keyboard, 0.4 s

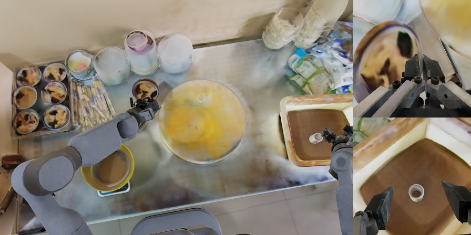R 645 1067 293, 37 77 53, 82 0 -57, 66. L -114 1144 472, 25 72 65, 38 55 -75, 6. Camera 1280, 0 95 32, 100 0 0

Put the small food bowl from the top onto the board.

L> d94 f5 s8 k1 e15 j1 x6
